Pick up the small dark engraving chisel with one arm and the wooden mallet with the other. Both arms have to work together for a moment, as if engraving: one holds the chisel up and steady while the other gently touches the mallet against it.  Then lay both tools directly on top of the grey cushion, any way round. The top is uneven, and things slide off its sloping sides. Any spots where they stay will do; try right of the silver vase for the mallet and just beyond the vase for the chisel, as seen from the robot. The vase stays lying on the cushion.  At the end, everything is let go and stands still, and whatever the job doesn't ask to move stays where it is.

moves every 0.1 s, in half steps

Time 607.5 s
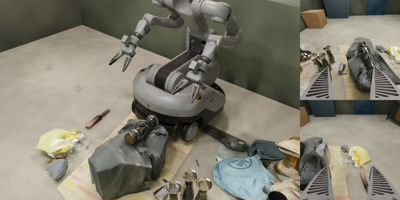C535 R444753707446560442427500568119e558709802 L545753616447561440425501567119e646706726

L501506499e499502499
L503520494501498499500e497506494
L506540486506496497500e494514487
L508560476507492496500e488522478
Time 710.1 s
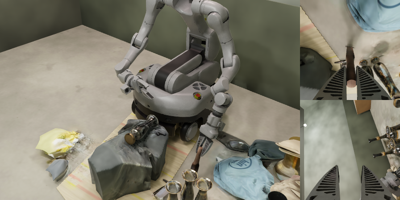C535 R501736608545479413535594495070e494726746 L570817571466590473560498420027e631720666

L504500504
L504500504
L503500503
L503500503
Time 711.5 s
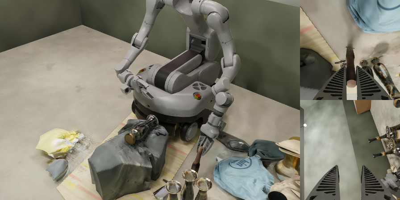C535 R501736608545479413535594495070e494726746 L571817572466590473560498420027e632719667

L497492497500504500490
L497496497499506501490
L496498496499506501490
L497500497499508501490
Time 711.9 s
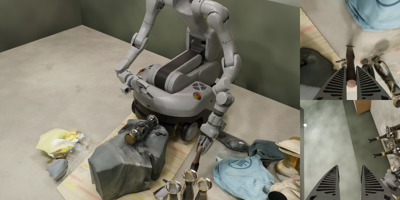C535 R501736608545479413535594495070e494726746 L570816571464589473556498417027e632719666

L496502496499508501490
L494502497499508501490
L494504497499508501490
L493504495499508501490
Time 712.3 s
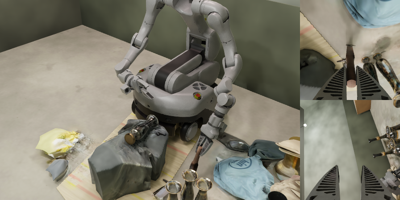C535 R501736608545479413535594495070e494726746 L569816571461589475552498415027e633718665

L495504494499508501490
L496504496
L499504499
L497504500
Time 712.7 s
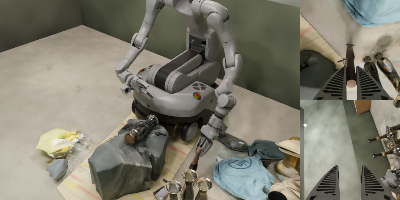C535 R501736608545479413535594495070e494726746 L569817570460588475550498413027e633717664

L499506499
L497504497
L497504497
L497502497
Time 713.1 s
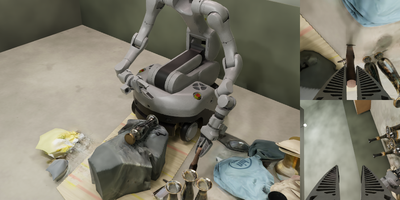C535 R501736608545479413535594495070e494726746 L569818570460588476549498413027e633717664

L499504499
hold
hold
L500502497
L500504497
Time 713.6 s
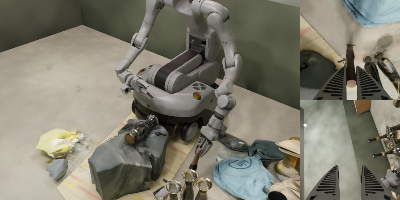C535 R501736608545479413535594495070e494726746 L568818570460588475549498413027e633717664

hold
L503504500
L503504500
L503504500
L503504500
L504504502
L504504502
L504504502
L504504502
L504504502
L504504502
L504504502
L504504502
L500502500
L497502500
L496502498
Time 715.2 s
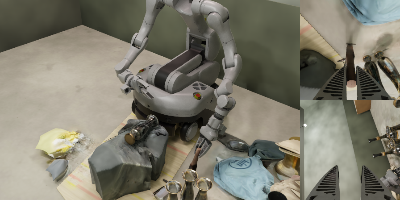C535 R501736608545479413535594495070e494726746 L567818570459588475549498413027e632718663

L494502497
L496502496
L496502496
L497502497
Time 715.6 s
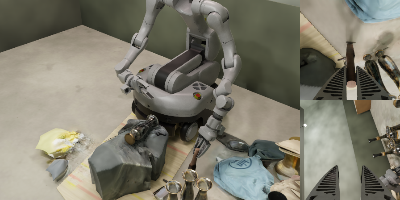C535 R501736608545479413535594495070e494726746 L565818569459588475549498413027e631718662

L499502496
L499502496
L499502496
L499502496
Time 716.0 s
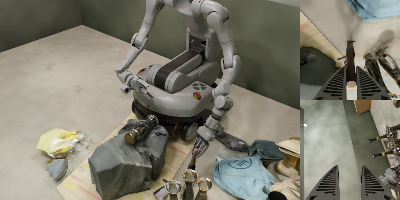C535 R501736608545479413535594495070e494726746 L563817568459588475549498413027e630718661

L497502494
L497502494
L499502493
L500502494
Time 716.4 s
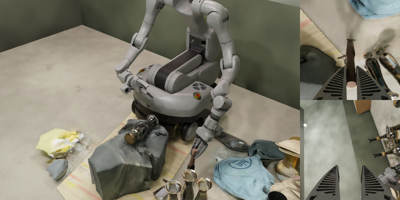C535 R501736608545479413535594495070e494726746 L561817567459588475549499413027e629718660

L500502494
L499502493
L499502493
L499502493
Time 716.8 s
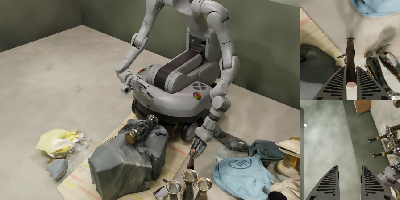C535 R501736608545479413535594495070e494726746 L560817566459588475549499413027e627718659

L499502493
L500502492
L500502492
L503504494
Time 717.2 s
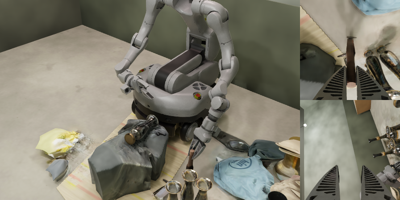C535 R501736608545479413535594495070e494726746 L558817565459588476549499413027e626718658

L503504494
L503502494
L504502496
L503504494
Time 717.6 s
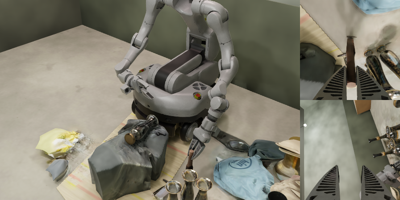C535 R501736608545479413535594495070e494726746 L557817565459588476549499413027e626718657

L502504493
L502502493
L503504494
L502504493
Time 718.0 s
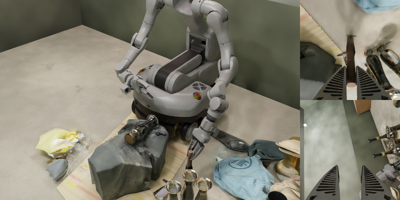C535 R501736608545479413535594495070e494726746 L556817564459588476549499413027e625718656

L503504494
L503504494
L500504494
L503504494
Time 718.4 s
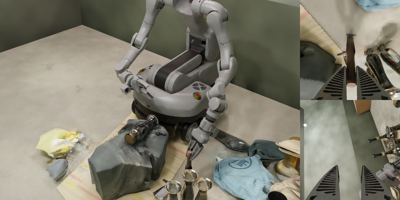C535 R501736608545479413535594495070e494726746 L555817563459588476549499413027e624718655

L507504496
L509504498
L509504498
L509504498
L509502498
L507502499
L507502499
L507502499
L507502499
L507502499
L507502499
L507502499
L507502499
L510502499
L511502501
L515504502
L518504505
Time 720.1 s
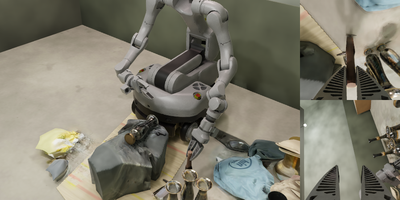C535 R501736608545479413535594495070e494726746 L555817563459588475549498413027e624718656

L518504505
L517504506
L517504506
L515504508
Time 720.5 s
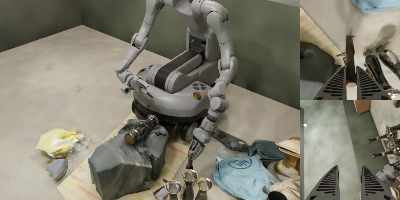C535 R501736608545479413535594495070e494726746 L557817564459588475549498413027e625718657

L514504506
L514504506
L515504508
L515504508
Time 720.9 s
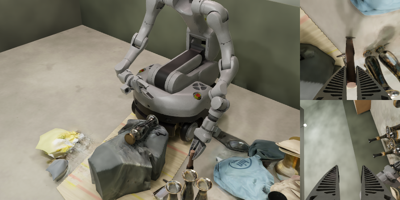C535 R501736608545479413535594495070e494726746 L559817565459588475549498413027e626718658

L514504506
L514504506
L514504506
L514504506
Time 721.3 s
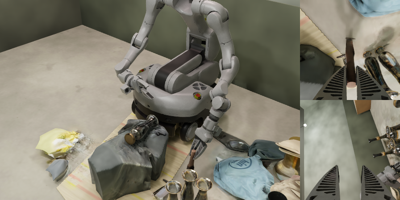C535 R501736608545479413535594495070e494726746 L560817565459588475549498413027e627718658

L513504505
L510504505
L507504505
L506504503
L506504503
L506504503
L506504503
L506504503
L506504503
L506504503
L506504503
L506504503
L506504503
L504504502500498503490
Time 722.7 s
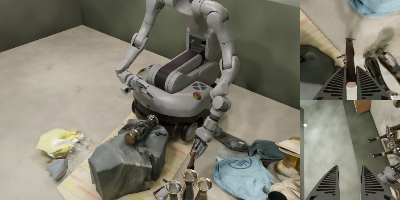C535 R501736608545479413535594495070e494726746 L561817566459588475549498413027e628718659

L504504502498498504490
L501504501497500506490
hold
L500504503497500506490
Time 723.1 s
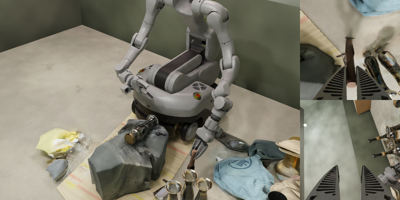C535 R501736608545479413535594495070e494726746 L561817565456586473549498413027e629718661

L500504503497498506490
L500504503498500507490
L498504504498500507490
L498504504497500506490
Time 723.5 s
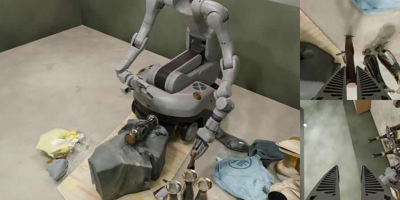C535 R501736608545479413535594495070e494726746 L561817565453583471550498413027e629719663

L497504506497500506490
L498504504498500507490e494510517
L498504504498500507490e491512517
L494504505500500506490
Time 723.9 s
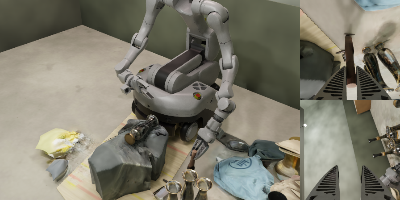C535 R501736608545479413535594495070e494726746 L560817564450581469550497413027e629721666

L494504505500500506490
L497504506498500507490
L495504507498500507490
L495504507498500507490
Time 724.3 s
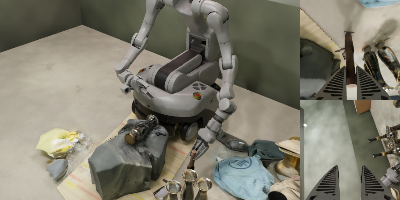C535 R501736608545479413535594495070e494726746 L560817564447578467550497413027e629721668

L497504506498500507490
L497504506498500507490
L497504506500500506490e491510514
L497504506500500506490e489510515
